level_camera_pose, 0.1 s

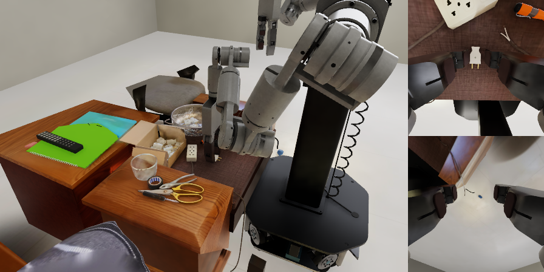R 314 443 1493, 1 100 -4, -24 4 97, 101. L 45 767 1020, 0 100 0, 43 0 90, 52. Camera 776, 0 54 84, 100 -1 0
R578611623501600496476504597101 L511692505500600500543500590052

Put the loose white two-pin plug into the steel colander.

L511691505500600500543500590051
